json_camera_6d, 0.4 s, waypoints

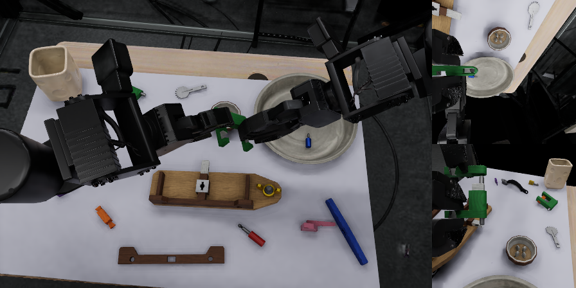R 63 -17 644, -73 34 59, 66 12 74, 12. L 2 -33 595, 58 -12 80, 73 -35 -59, 16. Camera 759, 0 -41 -91
{"right": {"position": [0.063, -0.017, 0.644], "rotation": [-0.179, -0.932, 0.315, 0.659, 0.124, 0.742], "gripper": 0.012}, "left": {"position": [0.002, -0.033, 0.595], "rotation": [-0.350, -0.929, 0.116, 0.732, -0.349, -0.585], "gripper": 0.016}}

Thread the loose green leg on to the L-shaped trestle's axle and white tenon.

{"right": {"position": [0.063, -0.017, 0.644], "rotation": [-0.179, -0.932, 0.314, 0.659, 0.123, 0.742], "gripper": 0.000}, "left": {"position": [0.004, -0.032, 0.598], "rotation": [-0.351, -0.929, 0.117, 0.731, -0.350, -0.585], "gripper": 0.000}}
